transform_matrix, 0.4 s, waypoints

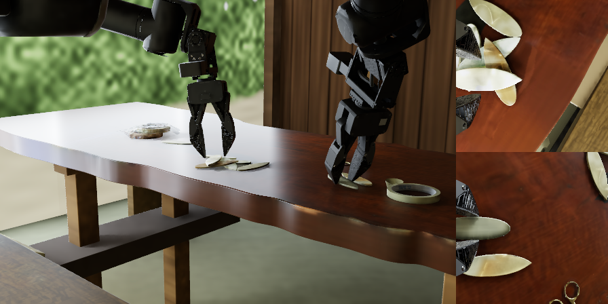R 461 -282 19, 16 35 -92, 91 -41 0, 29. L 418 31 26, 0 -14 -99, -54 83 -12, 42. Camera -432 -838 300, 70 68 -22, 70 -72 0
right matrix: 0.380 0.911 0.158 0.461 0.841 -0.412 0.351 -0.282 0.385 0.000 -0.923 0.019; gripper: 0.029
left matrix: -0.843 -0.538 0.000 0.418 -0.533 0.834 -0.143 0.031 0.077 -0.121 -0.990 0.026; gripper: 0.042

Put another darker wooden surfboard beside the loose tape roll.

right matrix: 0.379 0.912 0.157 0.461 0.842 -0.410 0.351 -0.281 0.384 0.000 -0.923 0.013; gripper: 0.023
left matrix: -0.843 -0.537 -0.003 0.416 -0.532 0.835 -0.141 0.031 0.078 -0.117 -0.990 0.018; gripper: 0.043
